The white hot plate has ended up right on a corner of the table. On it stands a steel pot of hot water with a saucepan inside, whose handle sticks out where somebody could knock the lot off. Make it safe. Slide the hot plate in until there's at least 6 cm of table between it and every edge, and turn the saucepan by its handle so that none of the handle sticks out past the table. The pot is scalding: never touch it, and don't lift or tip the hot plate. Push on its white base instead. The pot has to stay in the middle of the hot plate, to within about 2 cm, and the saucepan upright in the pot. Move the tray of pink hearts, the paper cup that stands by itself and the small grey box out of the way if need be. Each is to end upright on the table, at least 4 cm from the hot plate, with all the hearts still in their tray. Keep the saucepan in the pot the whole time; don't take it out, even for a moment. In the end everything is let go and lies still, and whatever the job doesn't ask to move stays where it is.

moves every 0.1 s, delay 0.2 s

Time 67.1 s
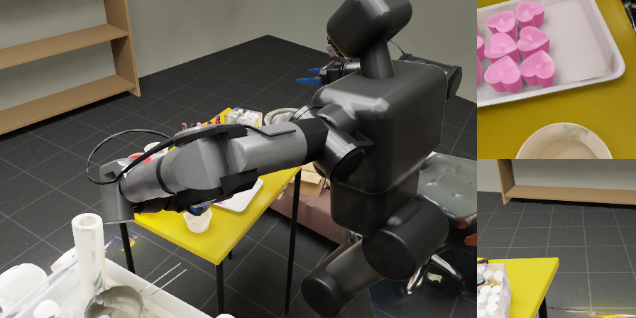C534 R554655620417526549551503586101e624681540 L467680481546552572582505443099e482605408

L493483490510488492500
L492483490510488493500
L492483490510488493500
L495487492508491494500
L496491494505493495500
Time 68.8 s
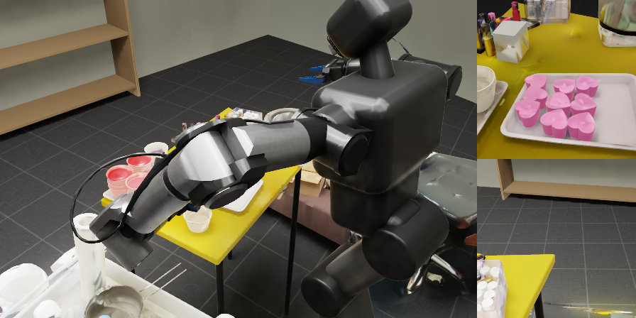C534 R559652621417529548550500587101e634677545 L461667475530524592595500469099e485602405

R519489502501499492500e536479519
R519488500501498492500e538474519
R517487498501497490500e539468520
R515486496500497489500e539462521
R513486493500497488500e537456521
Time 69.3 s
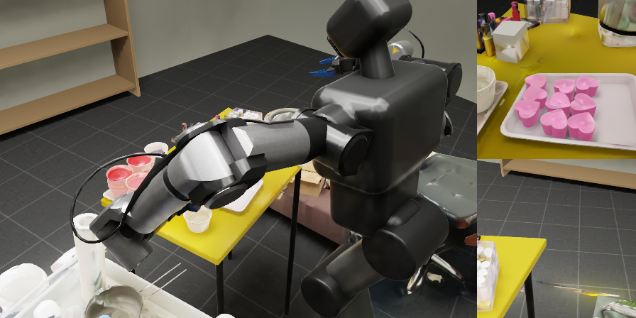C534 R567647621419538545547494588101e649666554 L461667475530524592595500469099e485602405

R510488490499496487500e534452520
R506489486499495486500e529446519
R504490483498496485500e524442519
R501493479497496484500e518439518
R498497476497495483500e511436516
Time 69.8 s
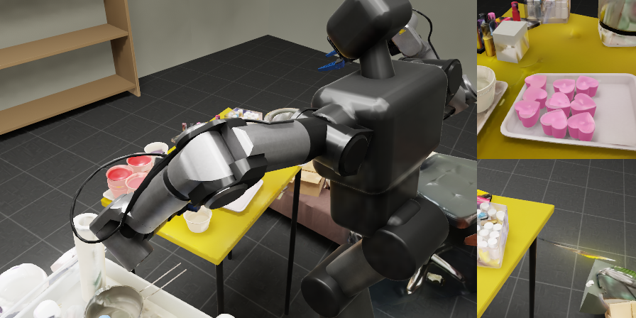C534 R570640613428559537537488592101e664638565 L462667475530524592595500469099e485602405

R497501473496495483500e504436515
R496504471495495482500e496437513
R496507469495496481500e488438513
R497510469495497481500e482440511
R498513467495497481500e477445508
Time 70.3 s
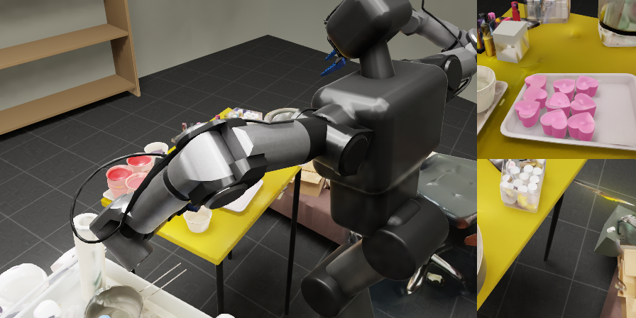C534 R568642598448582525526487596101e663607572 L462667475530524592595500469099e485602405

R499515466495497481500e472449507
R501516466495497482500e468455506
R503517467495498482500e466461505
R505517469496499483500e464465503
R506515471497499484500e465471501
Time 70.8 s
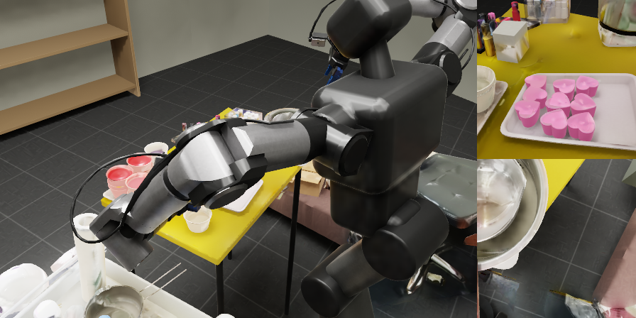C534 R568649582473595515519490598101e651586575 L462667475530524592595500469099e485602405

R507514473497499485500e467477501
R508513476497499487500e470481500
R507511481497499489500e474486499
R506509485498499491500e479490499
R504506489499500494500e484493500
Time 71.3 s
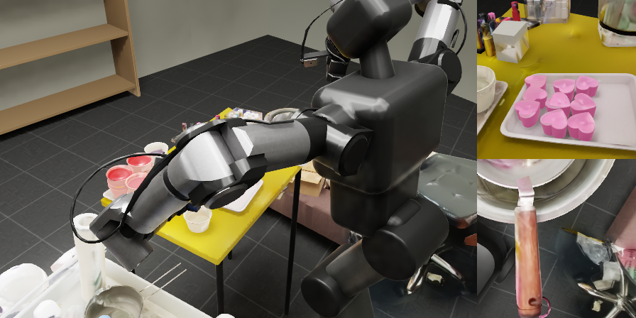C534 R572655569496600509515491598101e636574576 L462667475530524592595500469099e485602405

R503504493500500496500e491496500
R501502497e496498500
hold
hold
hold
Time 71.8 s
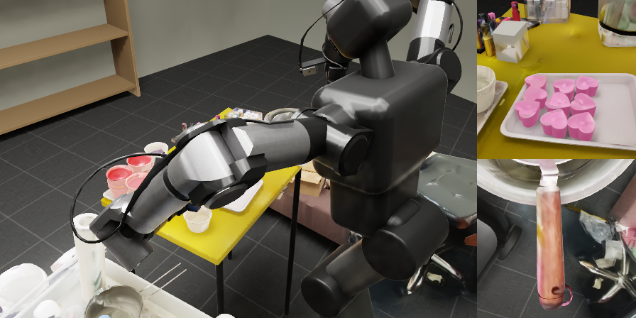C534 R573657566503600509515491598101e630571576 L462667475530524592595500469099e485602405

hold
R500505499500500500460
R500510499499500500460
R500519500499500500463
R501525500500500500481
R502525499500500499492
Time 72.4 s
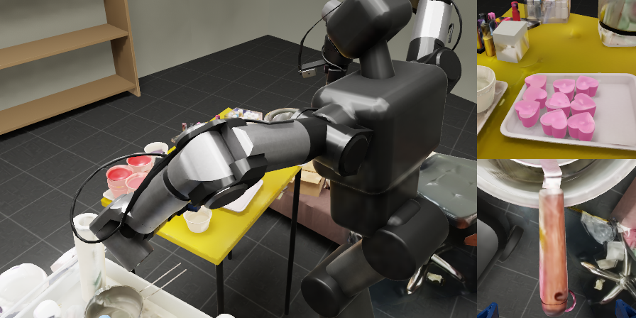C534 R572661566502600508515492598058e629572577 L462667475530524592595500469099e485602405

R502523499
R502517500
R503511500
R501505500500500500462
R501502500500500500462
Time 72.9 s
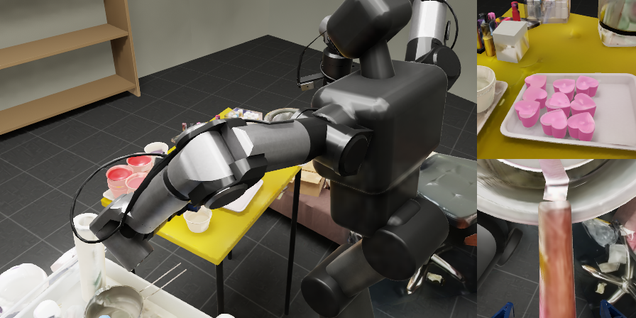C534 R573670566502600508515491598051e626573578 L462667475530524592595500469099e485602405

R501501500500500500475
R501501500500500500493
R500501500500500500492
R500501500499500500492
R501501504499497500490
R502501508500493500490e506500499
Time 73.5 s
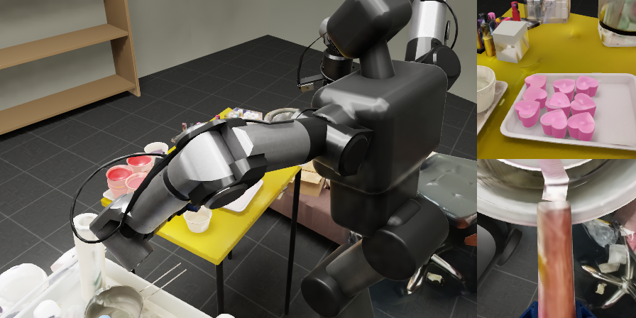C534 R573671566502600508515491599021e627573578 L462667475530524592595500469099e485602405

R502500514500489500490e509502500
R501500517500487500490
R499500519500487500490
R499500519500487500490
R499500519500487500490
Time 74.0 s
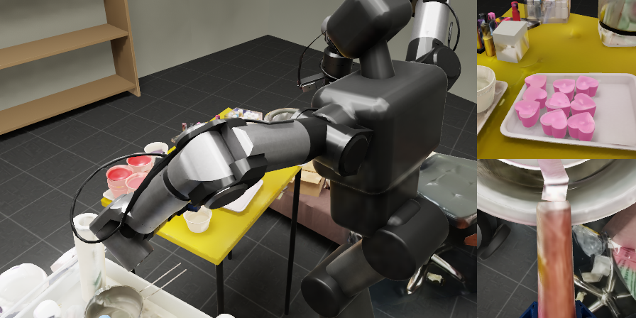C534 R573671574500600508491492599021e630575579 L462667475530524592595500469099e485602405

R498500518500487500490
R496500518500486500490
R495500519500486500490
R494500518500487500490
R494499518500487501490
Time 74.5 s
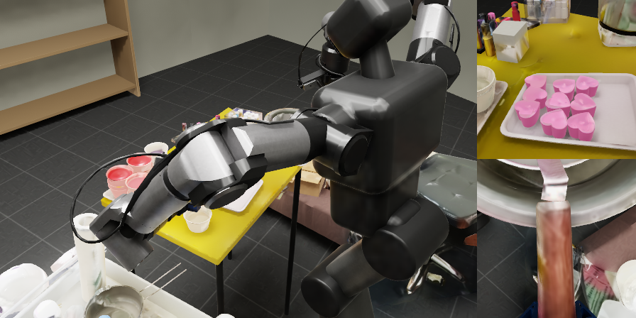C534 R571671582499600508467492594021e632578580 L462667475530524592595500469099e485602405

R492499517500486501490
R491499516500486501490
R489500515500486500490
R488500515500486500490
R488500515500486500490
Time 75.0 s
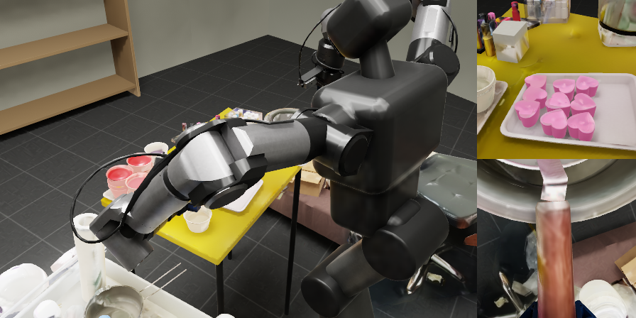C534 R568671590496600507443492582021e631579581 L462667475530524592595500469099e485602405

R488499514500487500490
R486499513500486501490
R485500513500486501490
R485500512500486500490
R485500511500486500490
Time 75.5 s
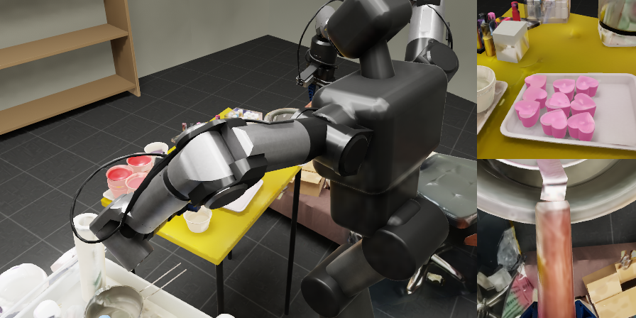C534 R562671597494600506424492564021e626580583 L462667475530524592595500469099e485602405

R484500510500486500490
R483499509500486500490
R483499508500486501490
R483500507500486501490
R482500506500486500490
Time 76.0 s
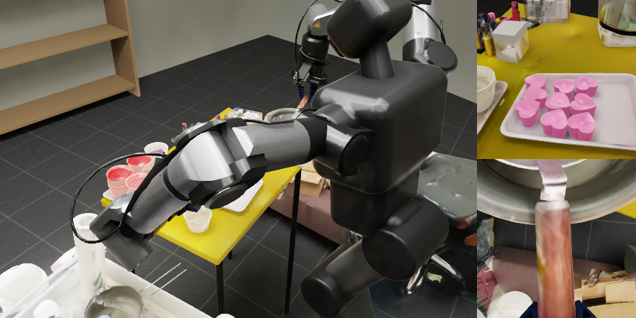C534 R554671602493600504409492541021e619581584 L462667475530524592595500469099e485602405

R481500506500486500490
R482500505500486500490
R482500504500486500490
R481500502500485500490
R481500501500485500490
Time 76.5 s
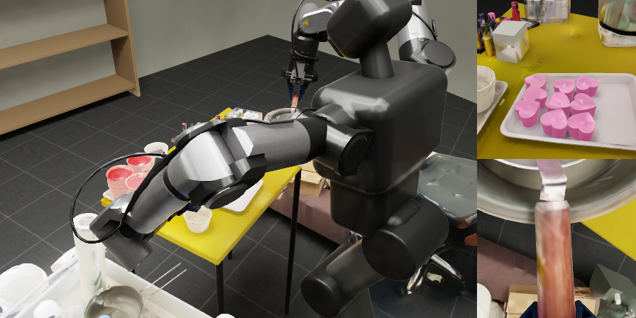C534 R545671604492600502402492515021e612583585 L462667475530524592595500469099e485602405

R484500500500489500490
R487500500500491500490
R493499500500495500531
R497499499499499501531
R499499499499500501521
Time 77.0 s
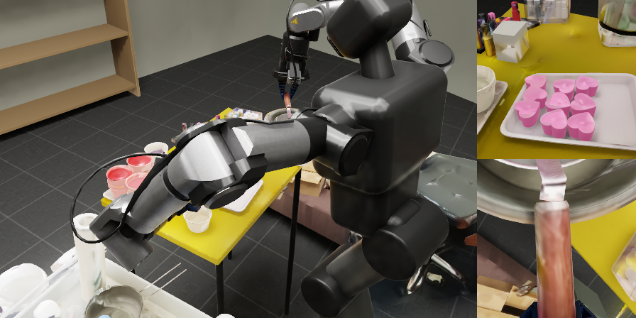C534 R539671605492600501400492497029e606585585 L462667475530524592595500469099e485602405

hold
hold
hold
hold
R500493500500500500540
R501486500500500500540
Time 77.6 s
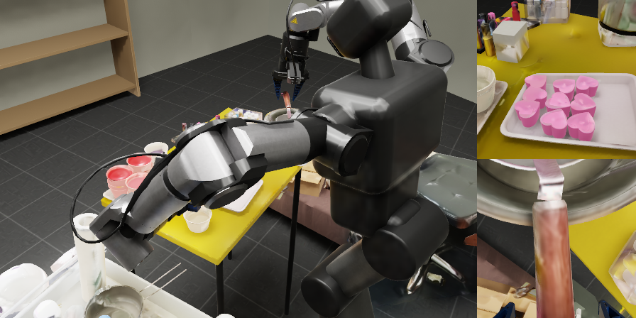C534 R539671605492600500400492497049e606584585 L462667475530524592595500469099e485602405

R505475502501500500527
R509468503501500500508
R514474506
R516485508
R517492507e514491496
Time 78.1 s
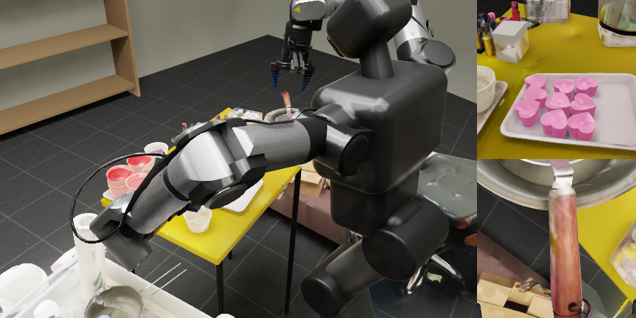C534 R542660606492600501400492496089e609581584 L462667475530524592595500469099e485602405

R515494505e510491495
R512494505
R509496503
R508497502
R508498502
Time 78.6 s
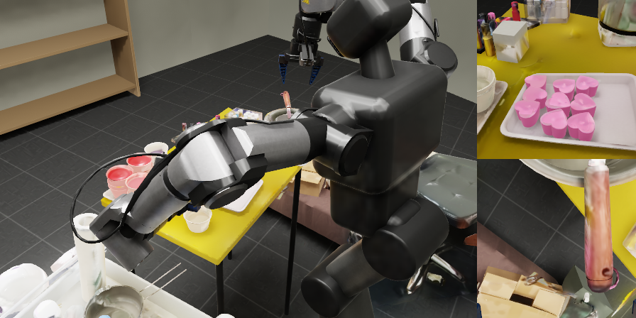C534 R549657608491600501400491497089e615579583 L462667475530524592595500469099e485602405

R508498503
R507498503
R507498503e502493496
R505499502e501492495
R503499501
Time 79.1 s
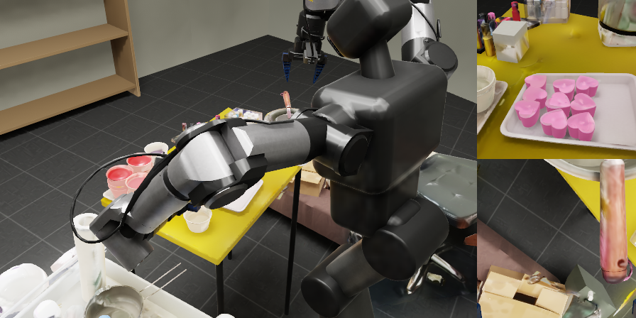C534 R552656609491600500400491497089e617578582 L462667475530524592595500469099e485602405

hold
hold
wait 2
R500502501e500500500
R502505505500502501500e502501501
R505510510501506502500e506503501
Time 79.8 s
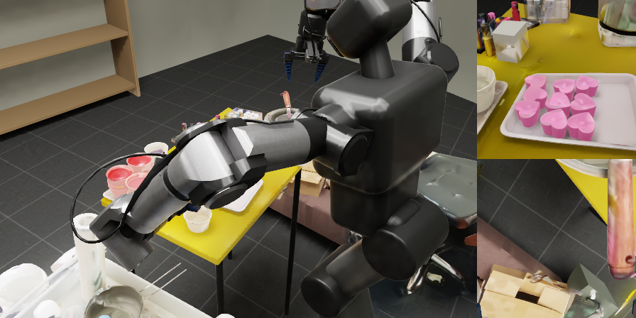C534 R552656610492600501400492496089e618577582 L462667475530524592595500469099e485602405

R509516515502509503500e511504502
R513521518502511504500e514506503
R517525520502513504500e516507503
R520529521502515505500e518508503
R523533521501516506500e520509502
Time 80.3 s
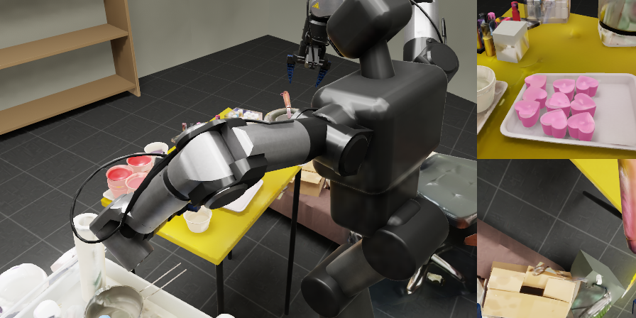C534 R556664618486599506402485512089e623579582 L462667475530524592595500469099e485602405

R527536519500517507500e523511502
R529539516500518508500e525512501
R530541510499518509500e527513499
R531542504497519510500e528514498
R531542497496519512500e529515497
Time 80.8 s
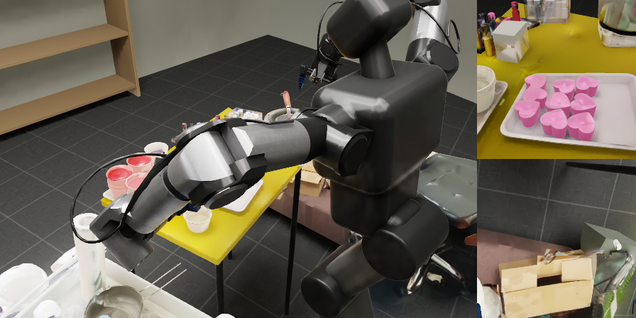C534 R568682627474595514414470541089e635584583 L462667475530524592595500469099e485602405

R530541490495519513500e529515495
R528538482493520514500e529516493
R523534476492520515500e529517492
R519531469491519516500e529518490
R515526464489519518500e528518488
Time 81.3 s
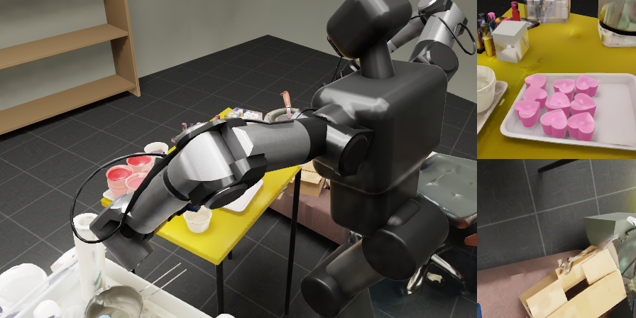C534 R580700622456588519444457571089e649592580 L462667475530524592595500469099e485602405

R513520460488520519500e526517487
R509514459487520519500e524515486
R507509458487519519500e522515486
R504503459487519519500e525518482
R501497459486519520500e532523476
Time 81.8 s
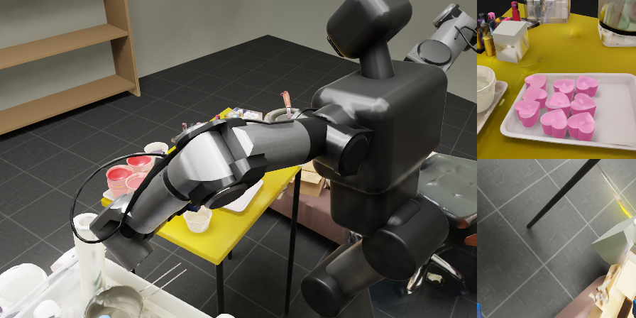C534 R584708603433571523490461592089e659599576 L462667475530524592595500469099e485602405

R501493457483522523500e538528470
R501488455482525525500e544531464
R501484456481526526500e548533458
R503483461482524524500e552532453
R505489472487516516500e555528447
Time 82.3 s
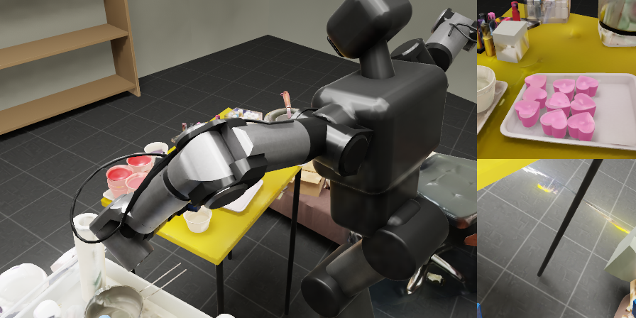C534 R581702592421553531524479595089e659602576 L462667475530524592595500469099e485602405

R502491485492510510500e556522443
R500493490495506507500e558517440
R500496493497503504500e560515438
R500499496e561512438
Re561511437
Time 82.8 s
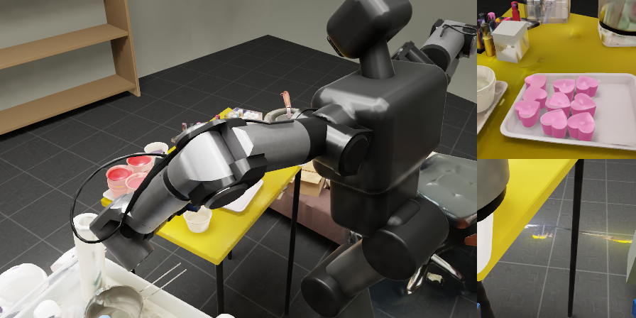C534 R582697583419543539543499590089e659608578 L462667475530524592595500469099e485602405

Re561511437
Re561511437
Re561511437
R500500500e500499500
R501500502501499499500e500497500
R503499504502499498500e501493499
R505497507503499497500e502490497
R507496509503498496500e502487496
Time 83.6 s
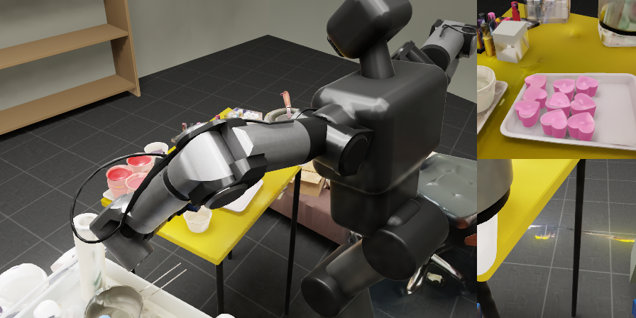C534 R583697583419543539543499590089e659607577 L462667475530524592595500469099e485602405

R508495511504498496500e503486495
R508493513505499497500e505487493
R509494513505500497500e507488491
R511495512504501497500e509489489
R511495511503502497500e511491487
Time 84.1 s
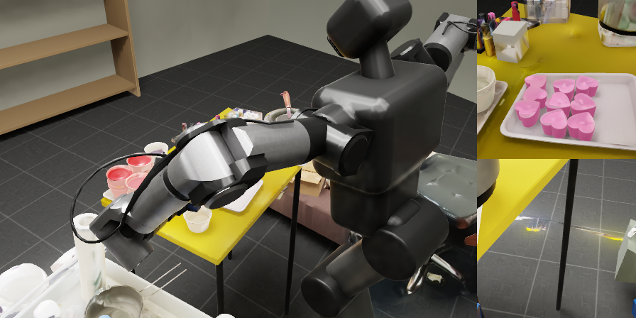C534 R587695588421546540540491591089e661601574 L462667475530524592595500469099e485602405

R509497509502502498500e514495485
R505497506501502500500e517500483
R500497504501502502500e518506483
R496498502500502504500e516510485
R493501497499502504500e513513488
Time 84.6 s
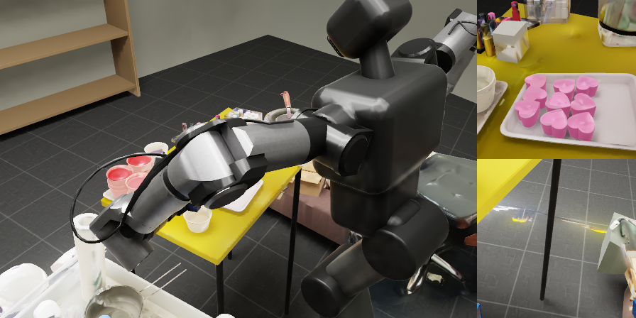C534 R591695590423548543543488590089e667600568 L462667475530524592595500469099e485602405

R490503494498501504500e511515490
R487503491497500505500e509516491
R486503491497500505500e508516493
R487504491496500504500e505515495
R487503491497499503500e504512497
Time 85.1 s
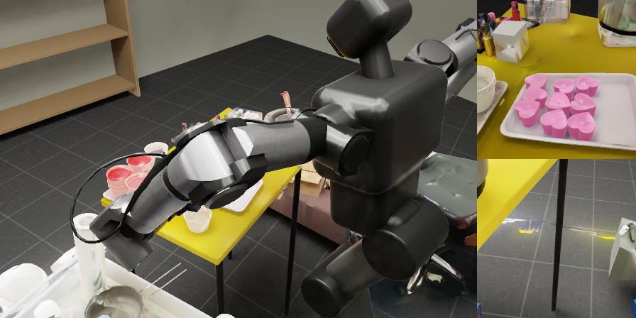C534 R587696586421544542544495589089e672606563 L462667475530524592595500469099e485602405

R489501493498499503500e502510498
R493500496e501506499
R497500498e501503499
hold
hold
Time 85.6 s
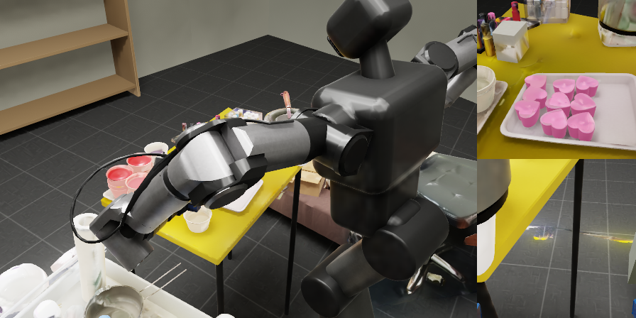C534 R582697583418542539543499590089e674611562 L462667475530524592595500469099e485602405

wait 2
R497503502500502502500
R495506504501504503500
R490510507504507507500
R485514509505509510500
R482514506504508508500
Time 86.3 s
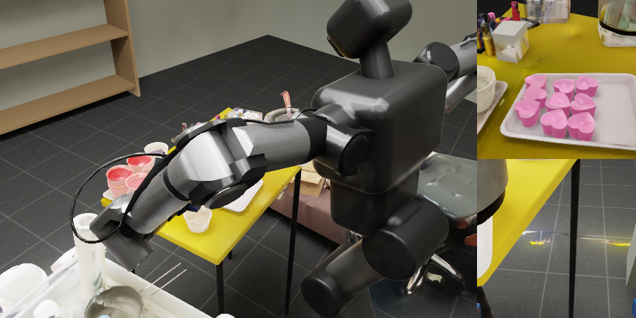C534 R580699584419537545548499588089e676620556 L462667475530524592595500469099e485602405

R481511504503506506500
R482507500501504504500
R484506497
R488503497
R492502498
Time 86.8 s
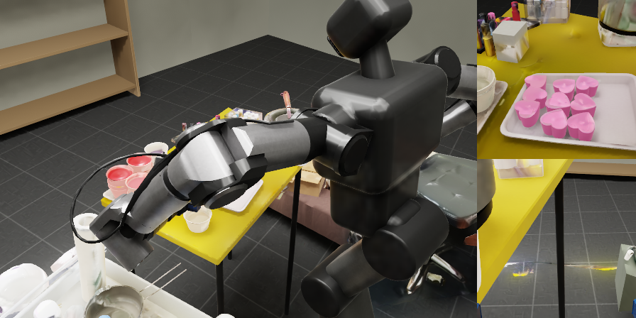C534 R572705585420528553556500583089e677639545 L462667475530524592595500469099e485602405

R495500498
R497498498
R497496498
R495494497
R494493497
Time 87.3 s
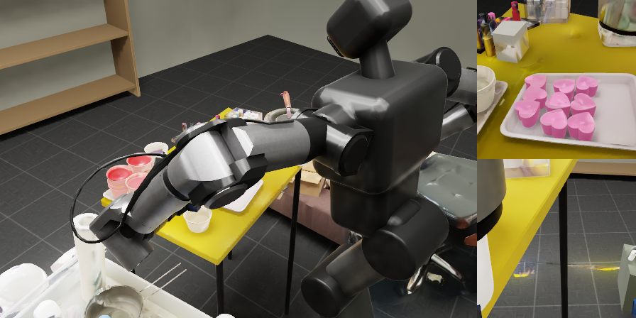C534 R570705584421529554556500583089e676642544 L462667475530524592595500469099e485602405

R494492497
R492492497
R490492497
R488492497
R488492497
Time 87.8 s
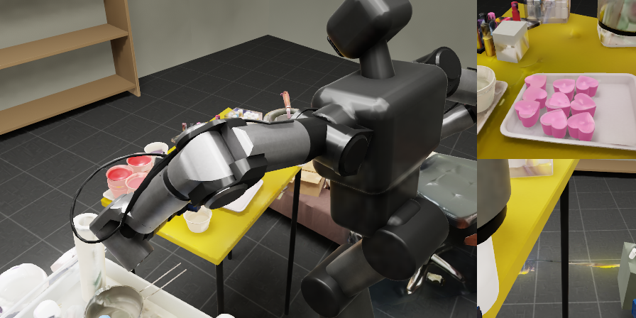C534 R568704583421530554556500583088e676643543 L462667475530524592595500469099e485602405

R487491497
R488491497
R487491496
R487491497
R488492497
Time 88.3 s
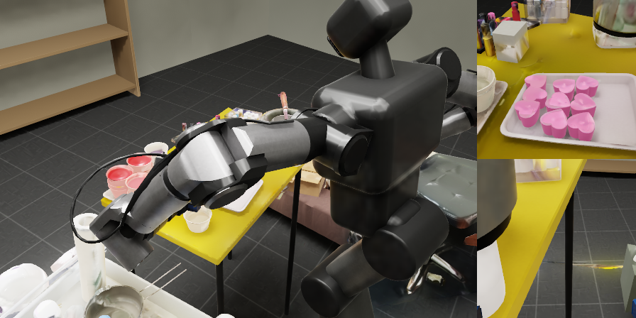C534 R565703582421530554556500583088e675645543 L462667475530524592595500469099e485602405

R490493497
R491493498
R491493498
R490493498
R491493498
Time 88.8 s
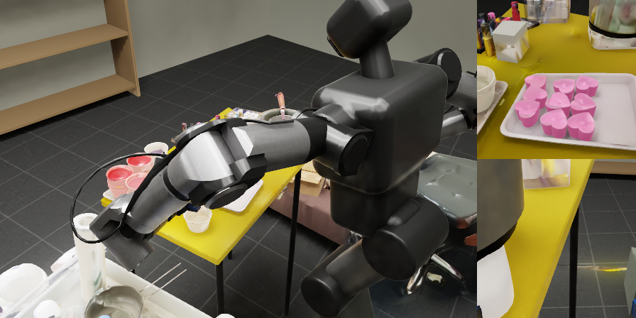C534 R561702581421529554556500583088e674648543 L462667475530524592595500469099e485602405

R493493499
R495494499
R495494499
R496494499
R496494500
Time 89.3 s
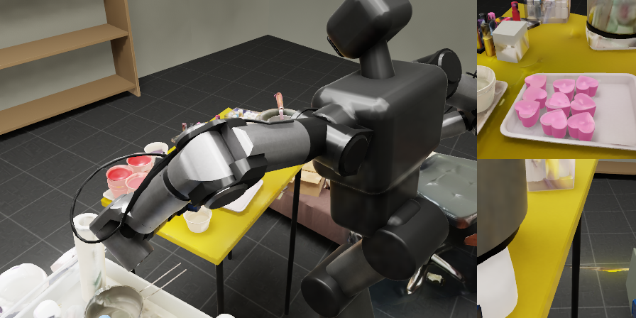C534 R560702580421529554556500583088e674648543 L462667475530524592595500469099e485602405

R496494500
R496494500
R496494500
R505497501
R513500503
R510506506
R503509507
R496506507
R495505507
R495505507
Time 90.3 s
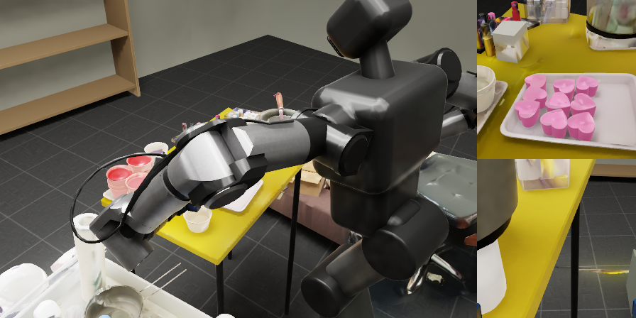C534 R562703582420528553556501583089e674647543 L462667475530524592595500469099e485602405

R496506507
R496503504
R496498501
R496495499
R495493499
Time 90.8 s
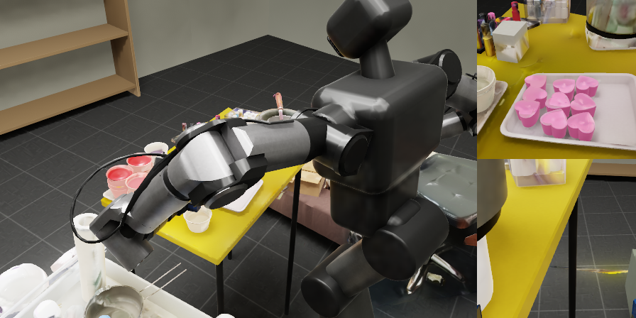C534 R561705584421529554556500583089e672650543 L462667475530524592595500469099e485602405

R493492498
R492491498
R491491497
R490491497
R488491497
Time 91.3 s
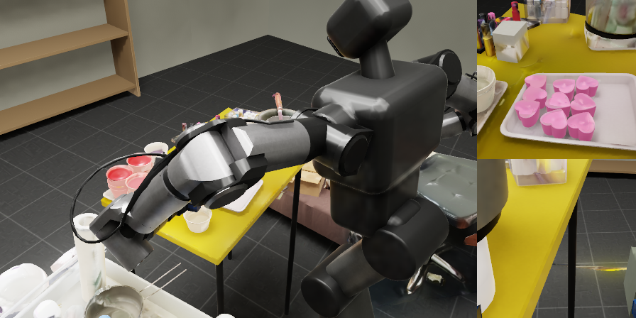C534 R560704584421530554556500583089e672650544 L462667475530524592595500469099e485602405

R488491496
R488491496
R488491496
R487491496
R487491496
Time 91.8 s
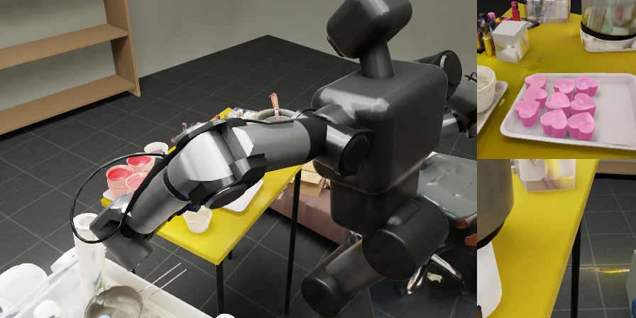C534 R556703583421530554557500582088e670652544 L462667475530524592595500469099e485602405

R488491497
R490492497
R491492497
R491493497
R490492497
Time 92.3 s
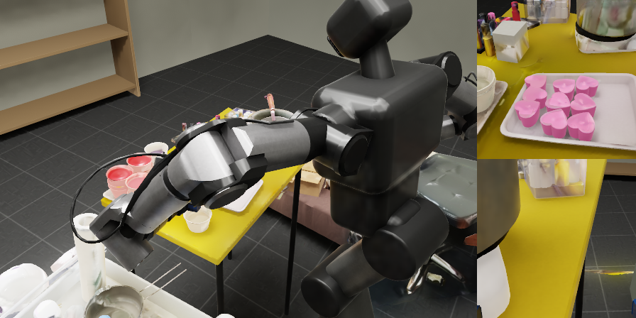C534 R553702581421529554556500583088e668655545 L462667475530524592595500469099e485602405

R491493497
R493493498
R495494499
R496494499
R496494499
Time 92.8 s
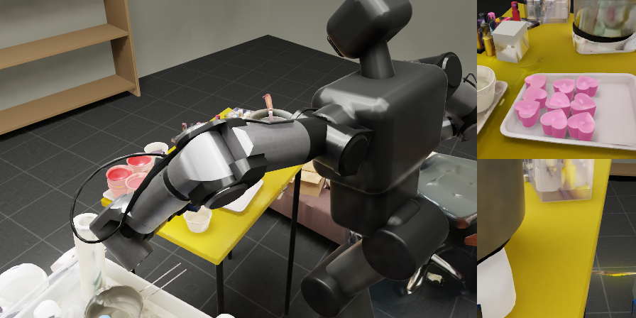C534 R551701581421529554556500583088e668655545 L462667475530524592595500469099e485602405

R496494499
R496494499
R496494500
R496494500
R505497501
R513500503
R510506506
R503509507
R496506507
R495506507
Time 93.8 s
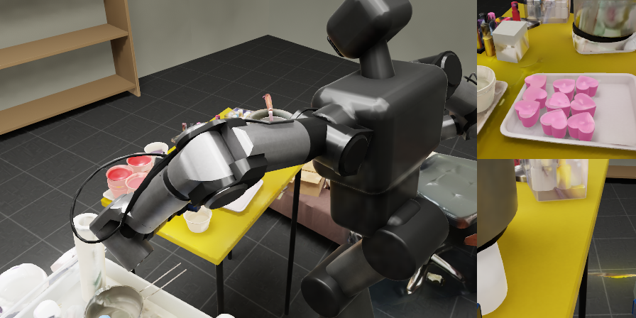C534 R553702582420528553556501583089e669654544 L462667475530524592595500469099e485602405

R495506507
R495507507
R496502504
R497498501
R496495499
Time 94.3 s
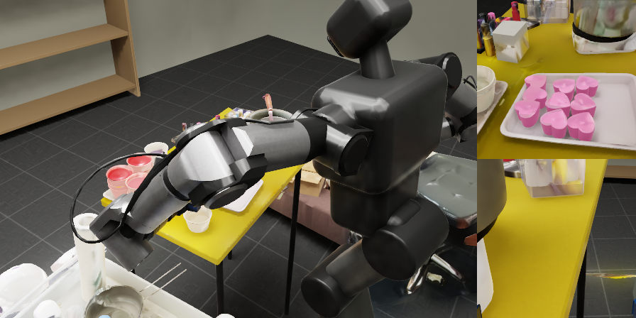C534 R551705584420528554556500583089e667656545 L462667475530524592595500469099e485602405

R494494499
R493493498
R493491497
R492491497
R490491497
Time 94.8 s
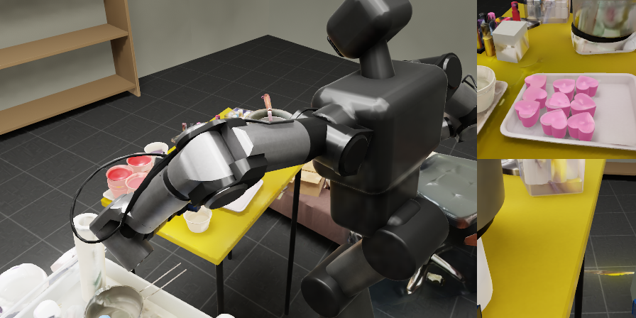C534 R551705584421530554557500582089e666657546 L462667475530524592595500469099e485602405

R488491496
R487491495
R486492495
R486492495
R486492495
